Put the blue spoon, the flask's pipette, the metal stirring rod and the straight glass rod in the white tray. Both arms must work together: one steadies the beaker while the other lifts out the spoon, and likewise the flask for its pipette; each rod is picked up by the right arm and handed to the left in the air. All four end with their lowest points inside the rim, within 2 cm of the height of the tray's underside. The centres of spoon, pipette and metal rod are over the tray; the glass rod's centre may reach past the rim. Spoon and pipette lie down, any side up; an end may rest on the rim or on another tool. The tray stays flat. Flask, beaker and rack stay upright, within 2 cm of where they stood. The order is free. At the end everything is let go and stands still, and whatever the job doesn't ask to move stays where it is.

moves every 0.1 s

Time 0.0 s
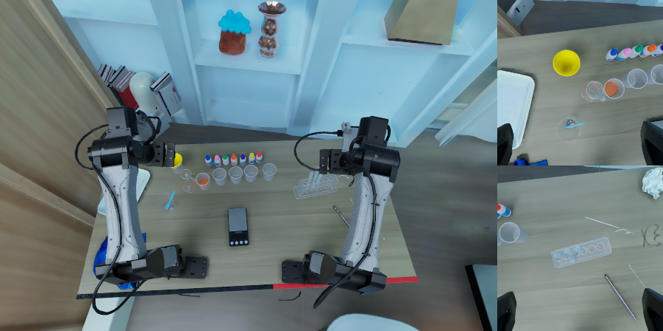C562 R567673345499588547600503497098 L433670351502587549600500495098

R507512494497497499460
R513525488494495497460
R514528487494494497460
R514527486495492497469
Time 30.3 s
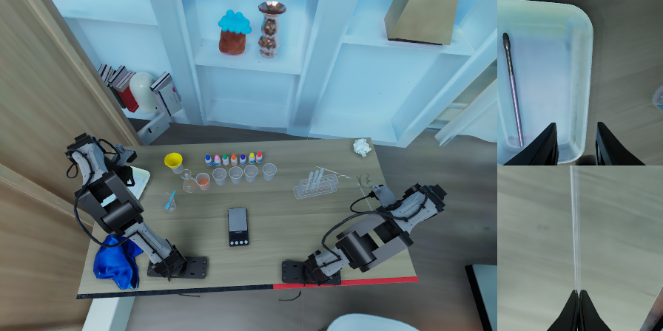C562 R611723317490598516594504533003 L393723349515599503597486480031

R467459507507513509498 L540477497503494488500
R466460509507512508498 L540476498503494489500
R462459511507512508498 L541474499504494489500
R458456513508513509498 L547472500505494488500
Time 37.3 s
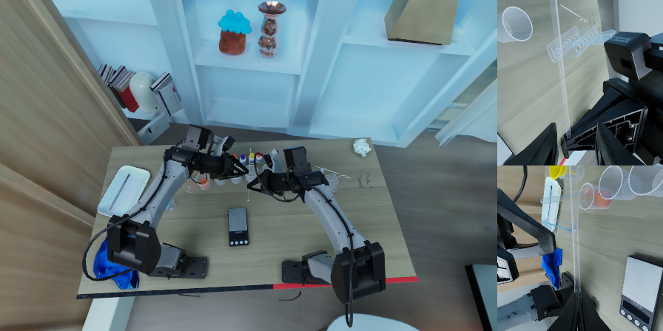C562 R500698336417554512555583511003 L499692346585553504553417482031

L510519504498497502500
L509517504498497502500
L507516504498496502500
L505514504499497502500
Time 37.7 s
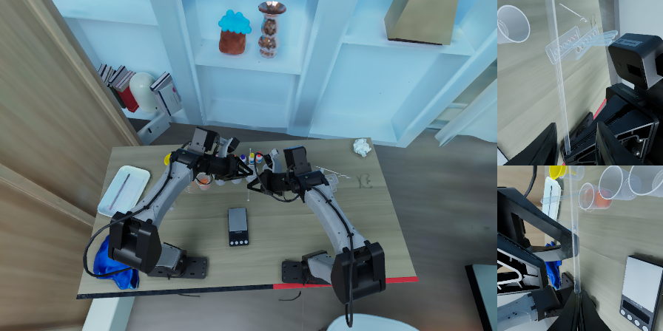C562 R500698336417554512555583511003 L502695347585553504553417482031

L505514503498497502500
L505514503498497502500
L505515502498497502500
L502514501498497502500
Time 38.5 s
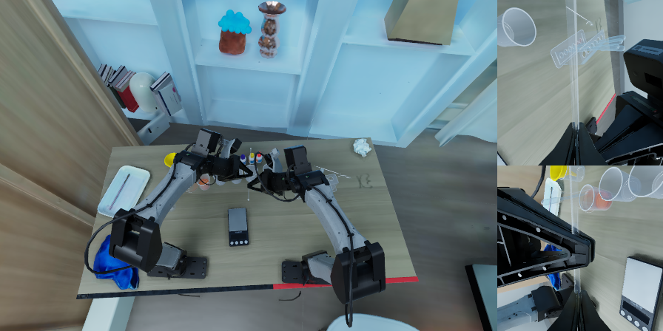C562 R501697336417554513555583511003 L504698348583555506555418484003

R499502499 L502505498
R499502499 L502505497
L502504498
L501503498
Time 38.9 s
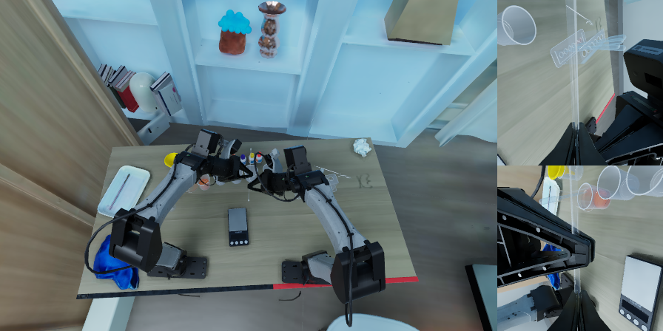C562 R501698336417554512556582511003 L504698348584555506555418485003

L501502499
L501502499
L501502499
L501501499
L501501499
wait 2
R499498500
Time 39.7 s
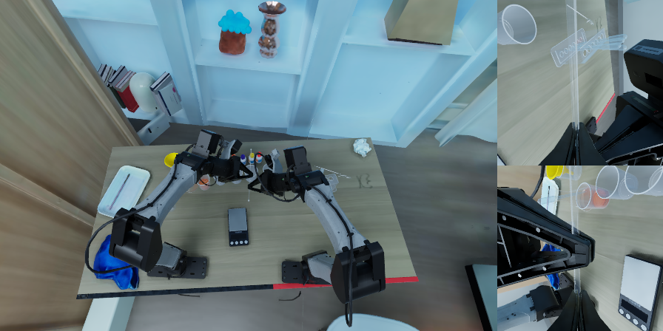C562 R501698336417555512556582510003 L504699348584555505555418485003

R499498501
R499498501
R499498501
R499498500
R499498500
R499498501
R499497500501500501526
R500497500501500501526
R509493500501500500518 L497499500
R522493499498502498500 L490499504501497500498
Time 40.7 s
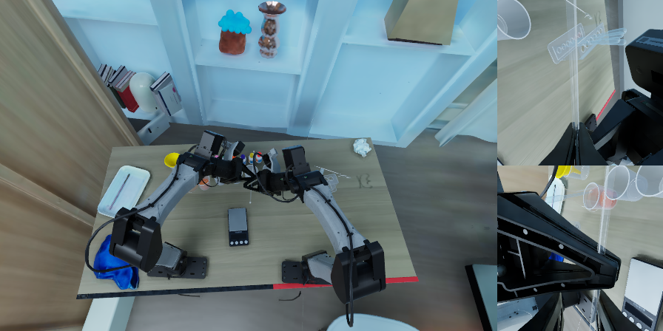C562 R500697336416552512554583513028 L506699346583555503555418484003

R527488497502502498540 L477501503503496503498
R530486495507502498540 L462502502504495506498
R519493492510500498525 L450502499505494509498
R509499492512498498505 L446501495506494511498
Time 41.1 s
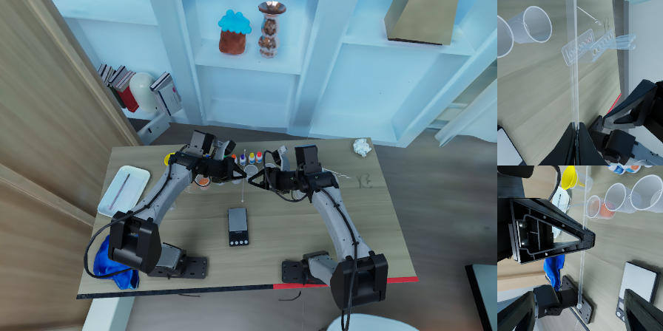C562 R506692337415549518552583521070 L497700348581558508559420485003

R501508494512498497500 L446503492505495512498
R501512497509499497500 L457504491503496511498
R496512501511498497500 L457507491502496511498
R492512504513498496500 L455506490501496512498
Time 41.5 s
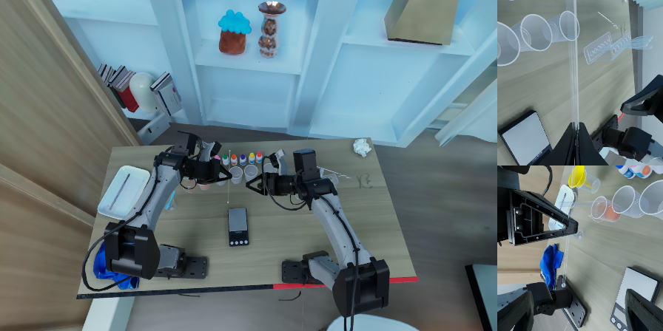C562 R503693335413546519550581531071 L485701347575564513566426485003

R487515505515497496500 L447504491502495514498
R492513506513499495500 L457502491502497512498
R490514508514499495500 L457500491502498512498
R486516509515498495500 L455498492502498513498
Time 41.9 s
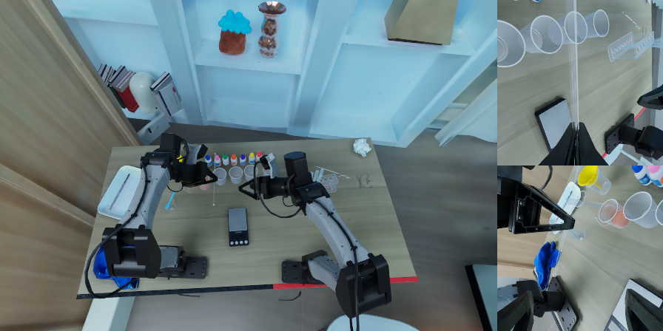C562 R497696334412544518547576545071 L472703346568571516573433488003

R481522507515497495500 L448498493502497514498
R487521509512499495500 L458498493501498512498
R485522510512500495500 L459501491499499513498
R481521510514499495500 L456504491498499513498
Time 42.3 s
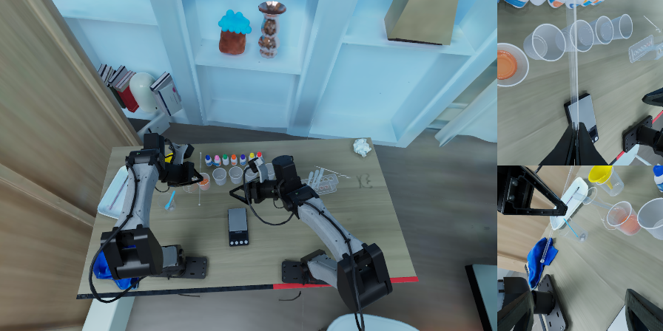C562 R489700333411542515543570558071 L460703346560577520580441489003

R475525507515497495500 L449505493497499514498
R482522509513500495500 L458504493497499512498
R482522510514500496500 L459505492497501512498
R479521509516500496500 L457506491497502513498
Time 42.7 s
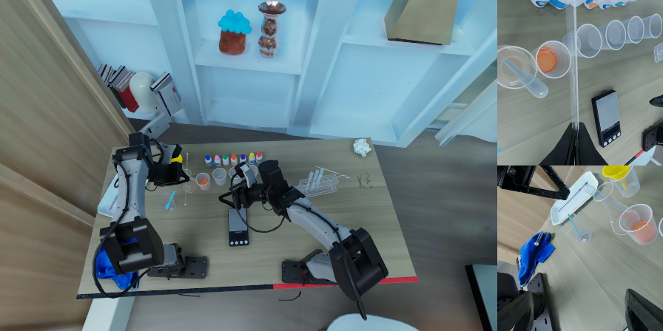C562 R480705331410541512538562569071 L448706346552583520586449491003

R473526506517498496500 L449507492496501514498
R481523508514500496500 L459505492497501512498
R481521510515501497500 L459506492496502512498
R478520510516501498500 L457507492496503512498
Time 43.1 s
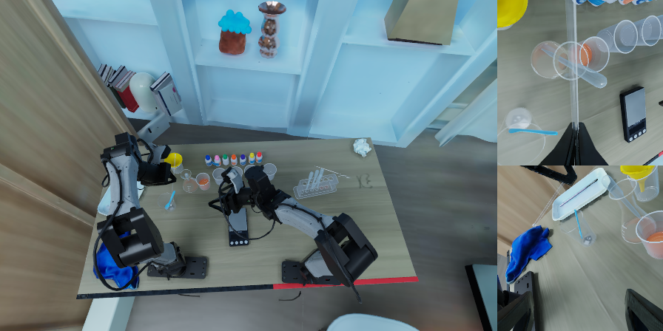C562 R471711330409540510532553578071 L436708347543589518590458491003

R472524506518500498500 L450509493495503513498
R479522508514502498500 L459508492496503511498
R480519511516503499500 L460508492496504511498
R478517513517503500500 L458509492496504511498
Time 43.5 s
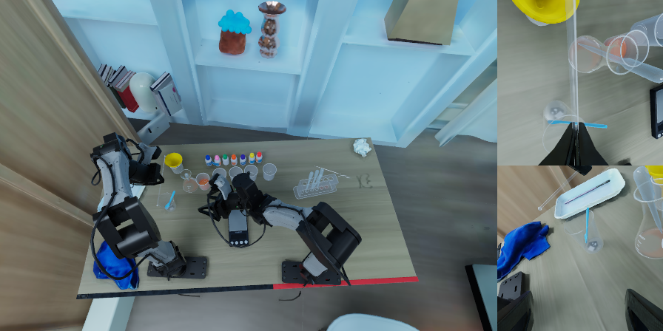C562 R461717327408538509526543586071 L424712347535593515594467489003

R472521511519502500500 L450511494495504512498
R478517512516502500500 L459509494496503510498
R476511517517503502500 L459510494496504511498
R473505520519504505500 L457512495496504511498
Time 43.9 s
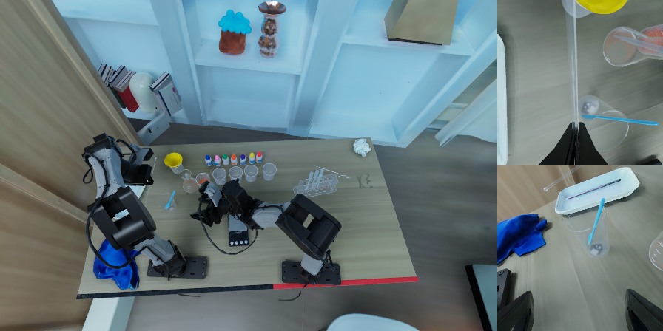C562 R453723326407536509521533592071 L413717348527596511596474487003

R467509519520503505500 L450514496496504512498
R475509517516503504500 L458512495496503510498
R477508520516504504500 L458513494496504511498
R476506522517505506500 L457514495496505511498
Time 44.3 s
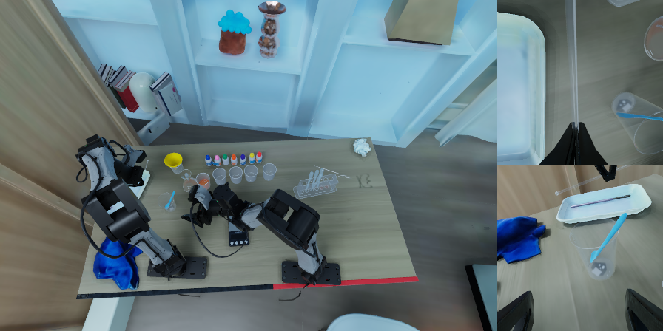C562 R443727326405529509515521597071 L402722349520598508597482483003

R471510521518504506500 L451517496496505512498
R479511518514504504500 L459514495496504510497
R485509518512505504500 L460514494496504510498
R490505519511506503500 L462513494496504510498
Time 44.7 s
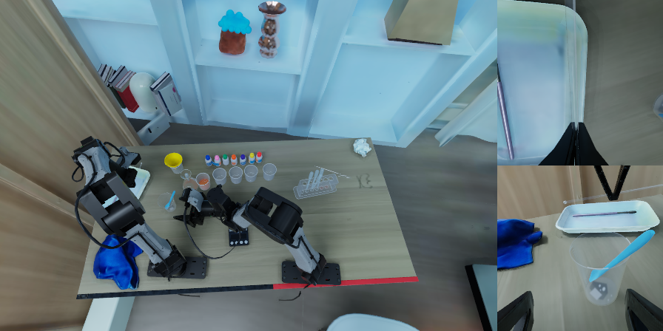C562 R436729327403522509511510599071 L392729350512599505597489479003

R490505519510506503500 L461514495496503509498
R492508518508506501500 L464513494496503508498
R494509517506506500500 L469509493496502507498
R498509516504507499500 L474506493497502506498
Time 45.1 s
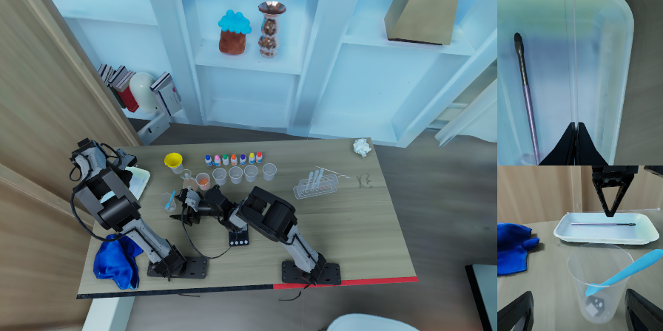C562 R433729328402517509510504599071 L385734351506600502597494475003

R500509516503507498500 L477505493497501506498
R501509515502507498500 L480504492497500505498
R502510516502507497500 L481504492497500504498
R502511516501507497500 L481503491497499504498
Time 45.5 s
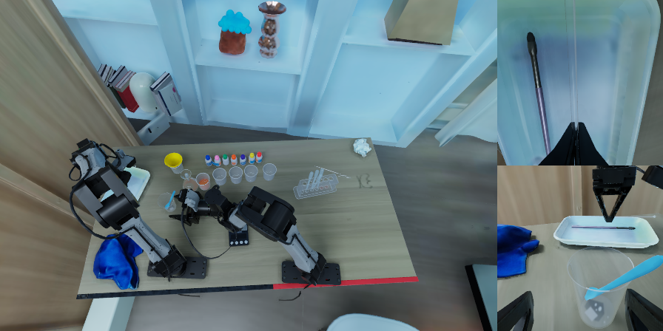C562 R432729328402516509510503599071 L382736351503600502596497473003

R502511516501507497500 L481503491496499503498
R502511514501506497500 L482503491496499503498
R502508510500505497500 L484501492497499503498
R501505506500503498500 L488500490497499502498
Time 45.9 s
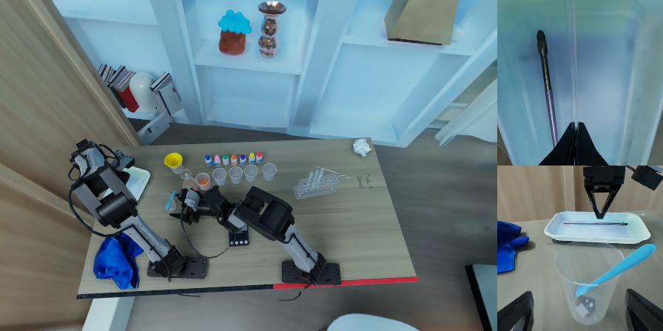C562 R432731331403517514514501599071 L379738351501600501596499472003

R501503503 L489498490497499502498
R501503501 L490498490497498502498
R501503500 L490498490497498501498
R501502500 L491498490497498501498
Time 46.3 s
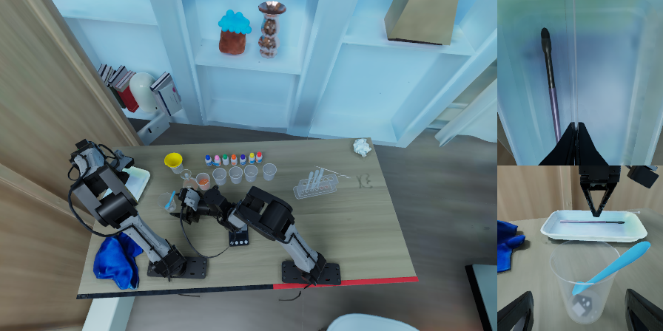C562 R432731331403518515516501599071 L378738351500600501596500472003

L493498491498498501497
L497499492
L501499495
L502499497
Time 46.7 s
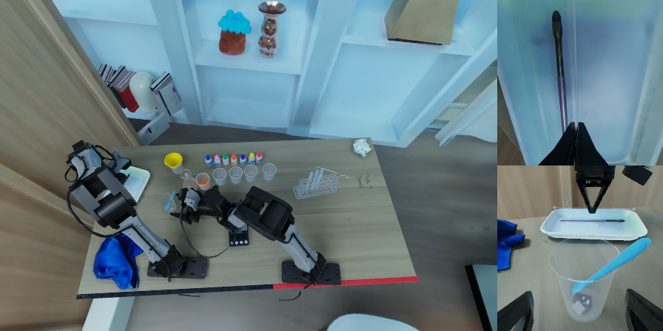C562 R432732331403519515516501599071 L376737349499600499596501473003

L502499498
hold
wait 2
L501505500
L501512500
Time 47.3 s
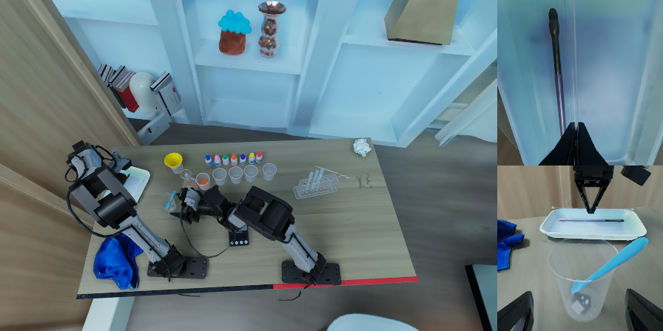C562 R432732332403519515516501599071 L376738349500600499596500473003

L501515500
L500517500
L499514502
L499511502
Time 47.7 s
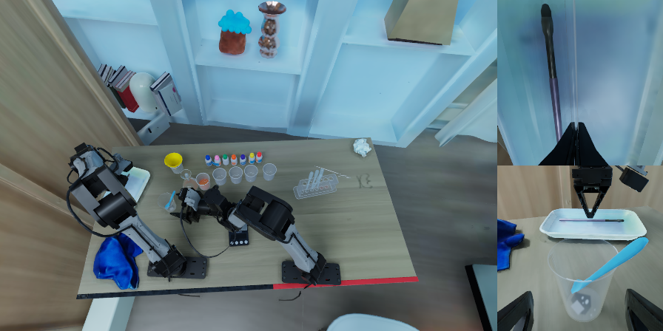C562 R432732332403519515516501599071 L377740349499600499596500473003

L499509502500500500514
L500508501500500499512
L500508500499500499509
L500508500
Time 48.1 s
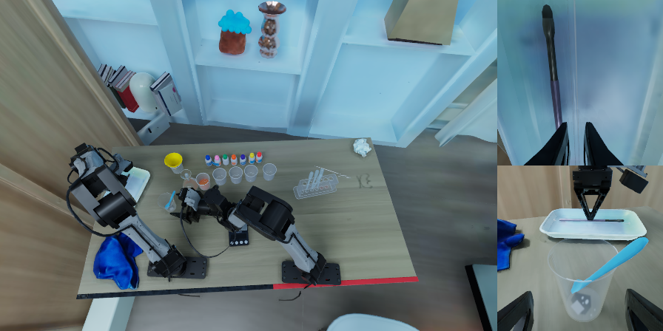C562 R432732332403519515516501599071 L377741349500600499596500473015

L500506501
L500503501
L500497501
L500493500
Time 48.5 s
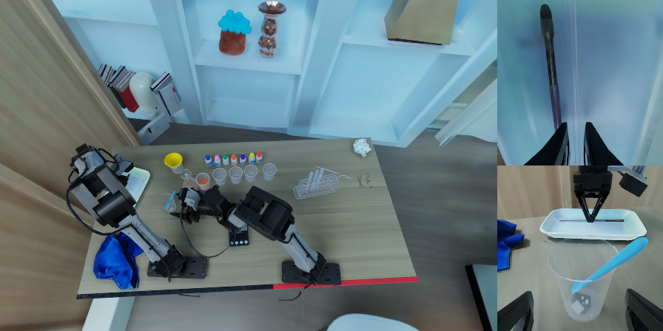C562 R432732332403519515516501599071 L376742349500600499596500473015

L503483500502502499506
L506472499503504498506
L516464498508509495500
L525456499512513493500
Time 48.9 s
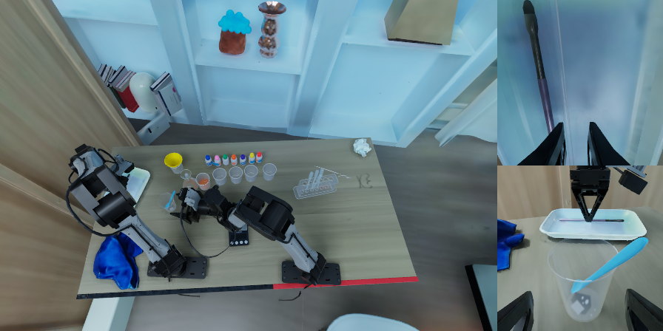C562 R432732332403519515516501599071 L378739348503600499595497469020

L536455498516517491500
L546462494516520488500
L539475495512516489500
L540479495512516489500
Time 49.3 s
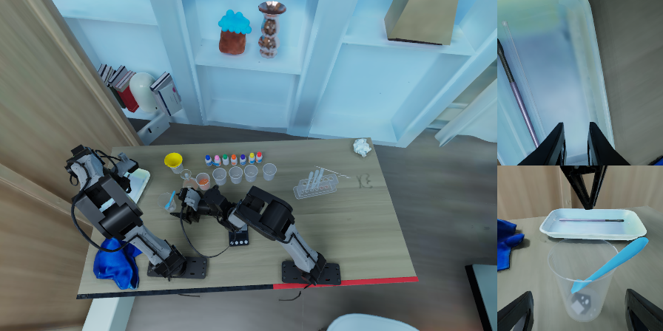C562 R432732332403519515516501599071 L388730346512599510588494453020

L542478496513517489500
L538479496512514490500
L540475497513515490500
L544476497515517490500
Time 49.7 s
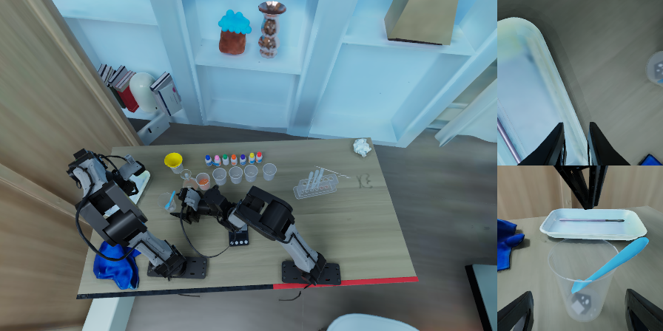C562 R432732332403519515516501599071 L396727344521597516581492443020

L541480496512515490500
L544478495513516490500
L547478496515517489500
L543481495513515490500
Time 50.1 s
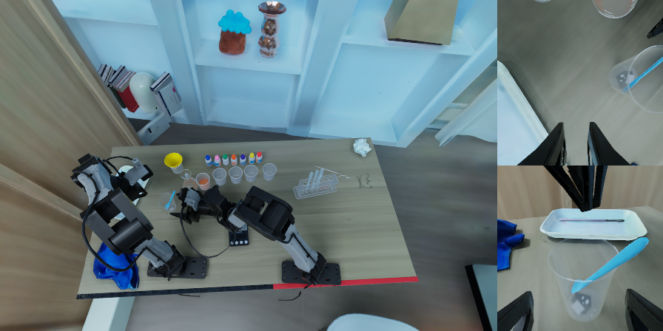C562 R432732332403519515516501599071 L408724341533592522570492429020

L544480495513515490500
L541480497513514490500
L541482496513514490500
L533483497511511492500
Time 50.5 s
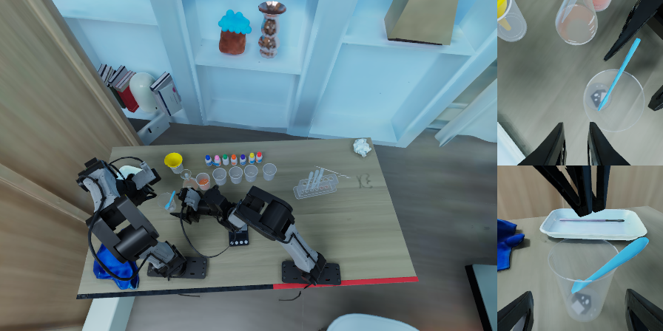C562 R432732332403519515516501599071 L417721339542587525560494420020

L529485497510509492500
L527486498509508493500
L527487497508508493500
L525487498507507493500
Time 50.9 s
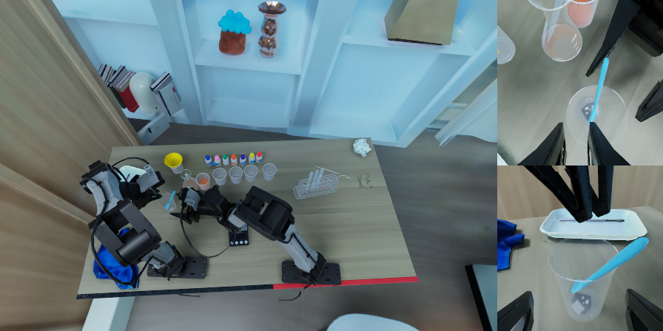C562 R432732332403519515516501599071 L422720339547584527554496416020

L523487498507506493500
L522488498506506493500
L519488498505504494500
L519488498505504495500
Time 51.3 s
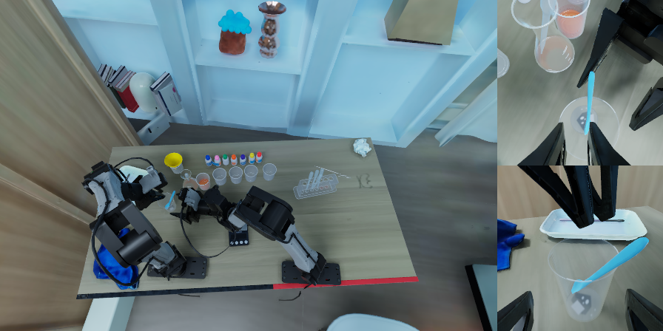C562 R432732332403519515516501599071 L425720338551582527550498413020

L519489498506504495500
L518489498505504495500
L515489499504503495500
L512489500504502496500
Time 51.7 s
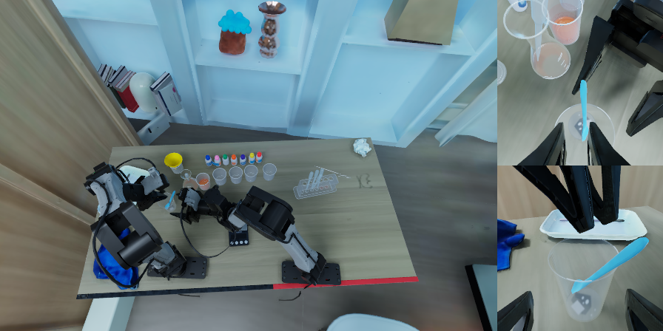C562 R432732332403519515516501599071 L427719338553580528547499412020

L511490499503501496500
L511490499503501496500
L511490499502501496500
L509491499502501496500
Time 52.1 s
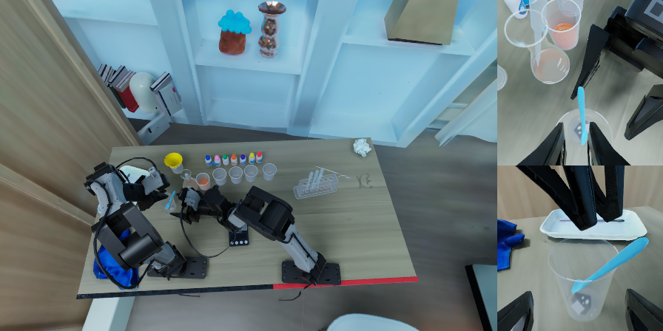C562 R432732332403519515516501599071 L428718338554579528546500411020

L507494499
L503497499
hold
hold
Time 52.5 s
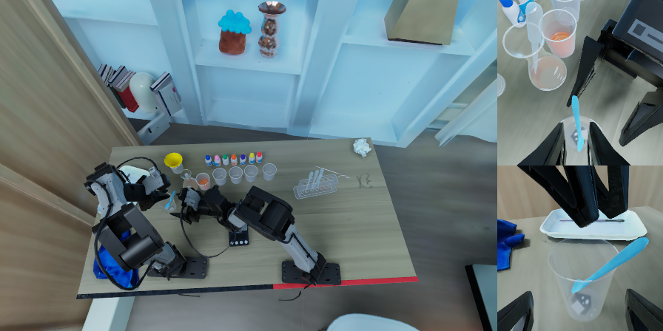C562 R432732332403519515516501599071 L430717338557577529546499411020

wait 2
L503506503499499501500
L507511505499498500500
L506511506
L504511508499497501500
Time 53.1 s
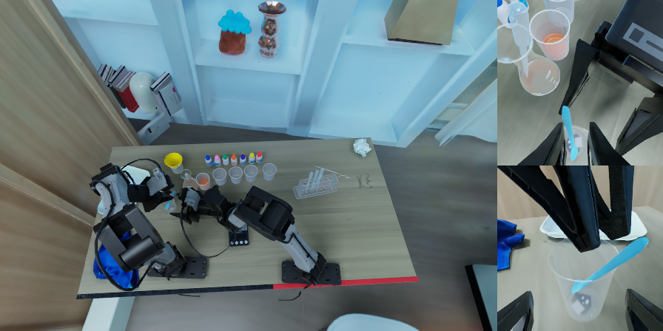C562 R432732332403519515516501599071 L433719337558577527545497411020

L501509510500496501500
L502509509500496501500
L502509508500496501500
L501508509501497501500
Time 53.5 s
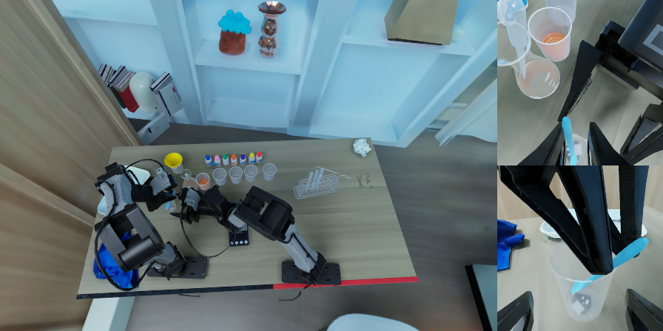C562 R432732332403519515516501599071 L435722338557577527547496412020

L501507509501497501500
L501507509501497501500
L500505507
L499503506
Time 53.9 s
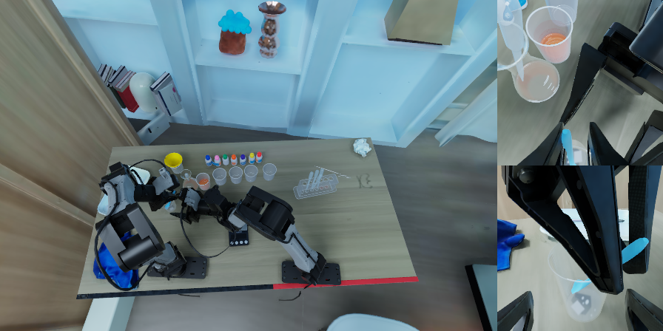C562 R432732332403519515516501599071 L436723339557577527548495412020

L497502506
L498501505
L498501505501499501480
L498501504501499501480
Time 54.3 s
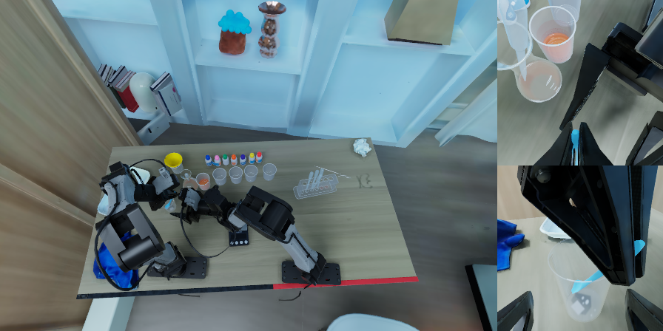C562 R432732332403519515516501599071 L436724340557578528549496413005

L498501504501499501493
L498501502
hold
hold
